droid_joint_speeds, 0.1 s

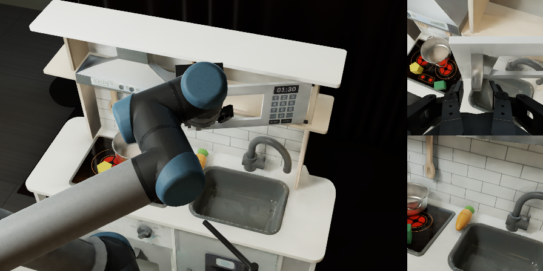R joints -232 -128 112 -85 -57 -71, 366 -37 322, 52 21 -83, 38 -93 0, 34. Camera -445 -300 1140, 67 21 -71, 30 -95 0

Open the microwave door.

[0.78, 0.67, -1.07, 0.34, -0.88, 0.78, 0.58]
